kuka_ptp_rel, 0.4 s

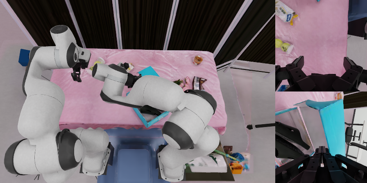R joints 36 -2 15 -124 -37 89 1, 368 -28 304, 20 -72 -66, 19 -63 75, 1. L joints 3 -33 7 -138 4 104 54, 366 329 370, -3 0 -100, -100 1 3, 85. Camera -147 -28 1199, 46 3 -89, 7 -100 1

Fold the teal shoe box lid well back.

R: PTP_REL {A1 -6.32, A2 -5.93, A3 -10.41, A4 -2.59, A5 4.86, A6 12.44, A7 -15.90}
R: GRIP(0.5)
